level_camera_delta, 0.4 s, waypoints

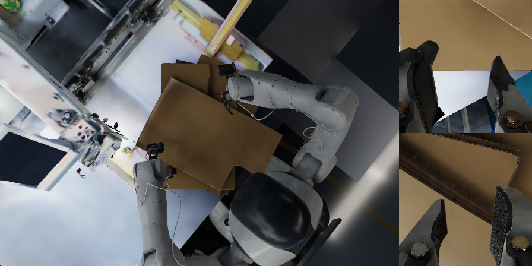R 132 1405 212, -10 99 -2, 97 10 20, 32. L -125 1405 -101, 17 98 -9, 97 -15 19, 32. Camera 1540, 0 100 5, 100 0 0

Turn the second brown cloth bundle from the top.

R537513493500526501500 L459514513499526493501
